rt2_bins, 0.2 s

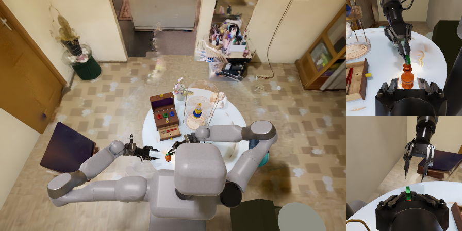R 265 91 117, -31 73 -61, 92 39 1, 9. L 261 156 106, 5 -84 -54, -100 -6 0, 47. Camera -93 43 1331, 48 2 -88, 5 -100 0

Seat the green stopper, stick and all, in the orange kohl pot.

0 128 128 125 128 129 127 255 128 128 128 128 128 128 116
